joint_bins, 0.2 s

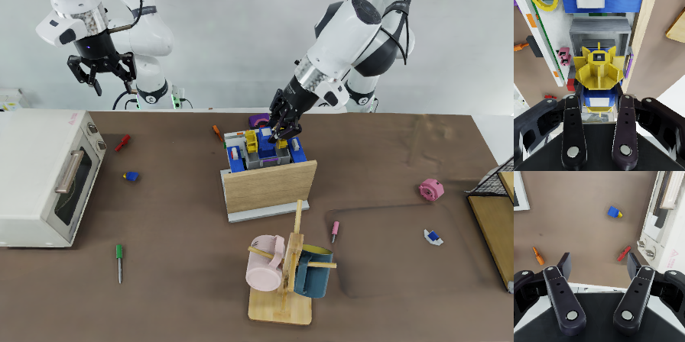R joints -14 -29 14 -122 7 94 -6, 401 -367 343, 1 0 -100, 12 -99 0, 68. L joints -18 -4 -21 -113 -28 126 -120, 484 22 283, 8 -46 -88, 98 18 0, 40. Camera 1031 -35 884, -58 3 -81, 1 100 2

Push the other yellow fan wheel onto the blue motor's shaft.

128 128 128 128 128 128 128 196 128 128 128 128 128 128 128 0
